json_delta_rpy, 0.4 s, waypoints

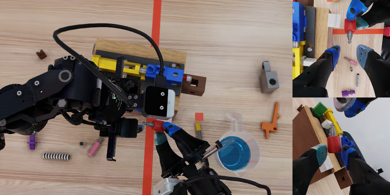R 230 -23 172, 78 62 0, 40 -51 76, 22. L 240 20 213, -3 -41 -91, -100 2 2, 26. Camera 128 1 819, 24 1 -97, 6 -100 0

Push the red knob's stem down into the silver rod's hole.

{"right": {"position": {"x": -0.1, "y": 0.1, "z": 0.0}, "rotation": {"roll": -0.1, "pitch": 0.0, "yaw": -0.1}, "grip": 0.00}, "left": {"position": {"x": -3.3, "y": -13.0, "z": -25.4}, "rotation": {"roll": 0.0, "pitch": 0.0, "yaw": -0.9}, "grip": 0.26}}
